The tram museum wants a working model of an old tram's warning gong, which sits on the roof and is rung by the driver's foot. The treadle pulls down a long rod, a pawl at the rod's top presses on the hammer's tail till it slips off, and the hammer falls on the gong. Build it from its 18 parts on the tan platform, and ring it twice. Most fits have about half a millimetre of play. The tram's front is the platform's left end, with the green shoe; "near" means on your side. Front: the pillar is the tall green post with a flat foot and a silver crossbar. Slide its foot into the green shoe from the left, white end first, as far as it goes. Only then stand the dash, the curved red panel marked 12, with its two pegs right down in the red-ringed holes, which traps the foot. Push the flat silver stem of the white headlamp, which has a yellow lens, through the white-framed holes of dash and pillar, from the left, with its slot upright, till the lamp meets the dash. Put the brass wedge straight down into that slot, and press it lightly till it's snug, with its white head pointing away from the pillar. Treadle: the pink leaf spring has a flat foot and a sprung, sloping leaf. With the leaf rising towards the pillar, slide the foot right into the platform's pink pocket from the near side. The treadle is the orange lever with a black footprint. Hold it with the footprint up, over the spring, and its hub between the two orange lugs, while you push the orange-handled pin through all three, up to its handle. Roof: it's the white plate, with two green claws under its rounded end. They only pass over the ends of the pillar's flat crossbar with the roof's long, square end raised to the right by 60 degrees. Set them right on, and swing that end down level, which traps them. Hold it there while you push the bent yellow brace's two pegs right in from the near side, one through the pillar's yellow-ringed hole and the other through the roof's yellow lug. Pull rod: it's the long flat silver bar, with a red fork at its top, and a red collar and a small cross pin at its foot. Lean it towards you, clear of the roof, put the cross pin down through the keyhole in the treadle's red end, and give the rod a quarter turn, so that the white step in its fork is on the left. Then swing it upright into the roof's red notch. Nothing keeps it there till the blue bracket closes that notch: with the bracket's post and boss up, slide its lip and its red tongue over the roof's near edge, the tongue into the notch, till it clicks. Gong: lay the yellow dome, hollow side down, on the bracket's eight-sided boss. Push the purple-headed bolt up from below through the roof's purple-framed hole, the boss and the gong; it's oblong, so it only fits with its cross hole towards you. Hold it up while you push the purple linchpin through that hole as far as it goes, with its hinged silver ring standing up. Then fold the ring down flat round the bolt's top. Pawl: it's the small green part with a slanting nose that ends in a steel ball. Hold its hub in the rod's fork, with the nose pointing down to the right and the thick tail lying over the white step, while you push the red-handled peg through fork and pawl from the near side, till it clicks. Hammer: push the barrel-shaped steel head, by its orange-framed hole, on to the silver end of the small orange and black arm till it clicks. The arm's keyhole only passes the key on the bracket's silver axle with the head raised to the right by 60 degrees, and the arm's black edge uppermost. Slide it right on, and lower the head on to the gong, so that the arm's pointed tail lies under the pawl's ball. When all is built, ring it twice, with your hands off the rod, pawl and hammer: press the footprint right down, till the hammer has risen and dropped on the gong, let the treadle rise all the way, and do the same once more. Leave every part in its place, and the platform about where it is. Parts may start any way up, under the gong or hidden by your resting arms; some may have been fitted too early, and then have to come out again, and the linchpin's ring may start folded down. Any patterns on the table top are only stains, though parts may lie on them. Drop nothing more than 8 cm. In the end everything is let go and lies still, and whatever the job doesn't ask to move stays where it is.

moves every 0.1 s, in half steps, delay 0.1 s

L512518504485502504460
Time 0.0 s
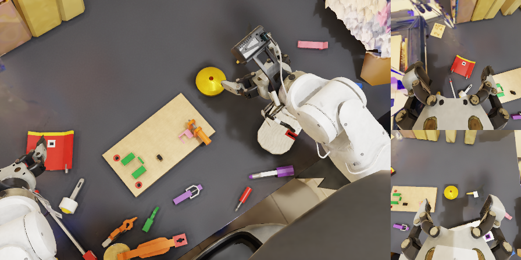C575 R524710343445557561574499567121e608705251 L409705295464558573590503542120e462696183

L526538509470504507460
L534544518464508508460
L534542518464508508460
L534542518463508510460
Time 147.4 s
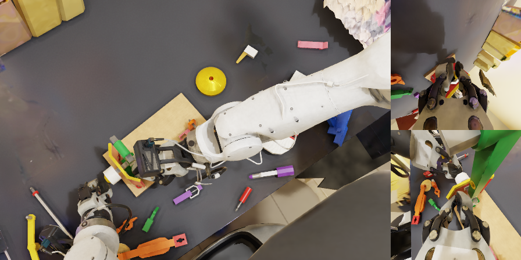C575 R467730284416546472474512596000e585655314 L445733283477568569456429555000e420643189

L508500506
L507502508
L505500506
hold
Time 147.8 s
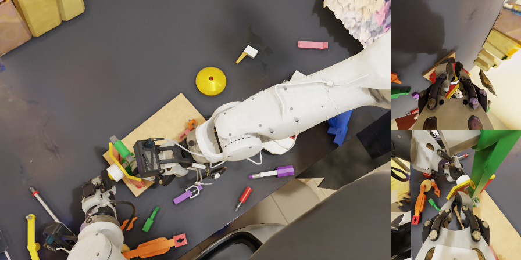C575 R467730284416546472474511596000e585655314 L446733285477568569456429555000e420643191

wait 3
R513498510 L494496491
R524496518 L487494480
R520496517 L486496482
R516494512 L495494484
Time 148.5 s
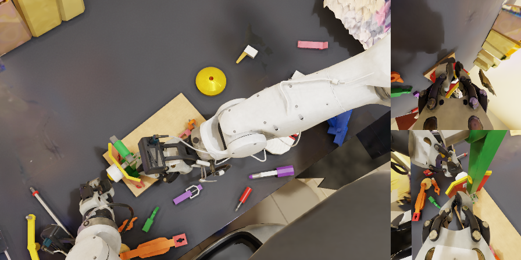C575 R470730286416546472474512596000e588654314 L445733282477568569455429555000e420643188

R518490506 L502488484
R518490509 L500488483
R515492506 L501490486
R514494508 L501490486
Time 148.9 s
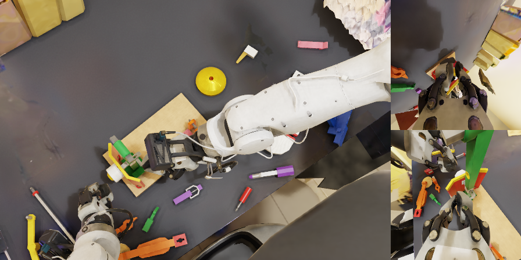C575 R473728287416546472474512596000e591652315 L446730280477568570455429555000e419641186

R514494508 L501492486
R512492507 L500492487
R512494504 L498492489
R508498503 L498496493
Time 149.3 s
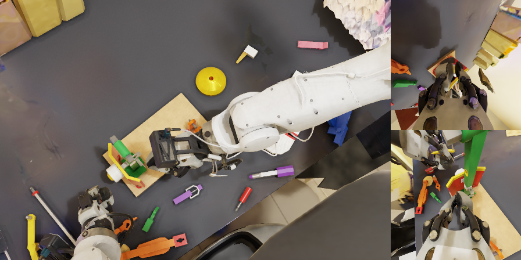C575 R476727287416545472474512596000e593651315 L446728278477568570455429555000e419640184

R503500502 L498500496
L498502496
L498502496
L498502496
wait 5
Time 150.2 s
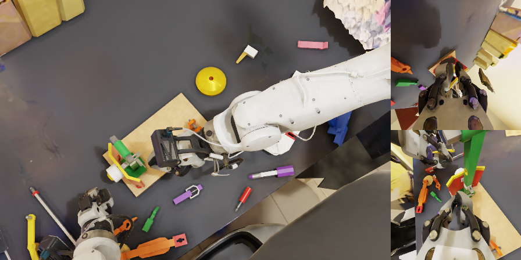C575 R476727288416546472474512596000e594650315 L446728278477568569456429555000e419640184

R519498524506496495540
R537494548511490488540
R543488567512488487540
R524490545509494492520
R525494546510494493507
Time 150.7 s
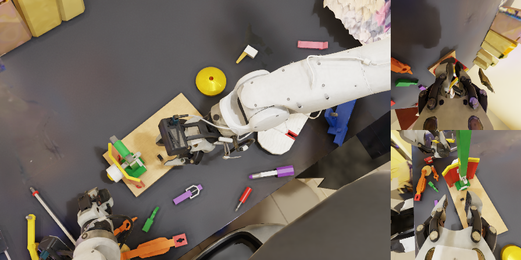C575 R483726297422554469468507594048e598645316 L446728278477568569456429555000e419640184

R536494549511488488500
R541490568514490485500
R524490545509494492500
R525494544510494493500
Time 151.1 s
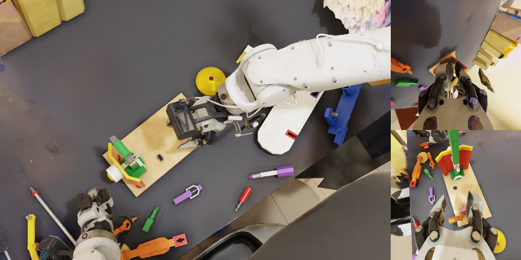C575 R490725305429562467461505592049e600640316 L446728278477568569456429555000e419640184

R537498550511490488500
R541496568514490485500
R524496545509494492500
R525498544509492492500
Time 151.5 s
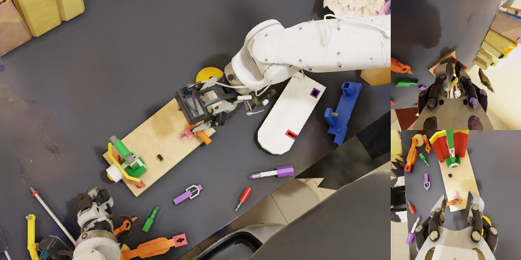C575 R497725314436570467455501589049e601637316 L446728278477568569456429555000e419640184

R537504550511488488500
R540504567515488486500
R523500540509494492500
R523502540509494492500
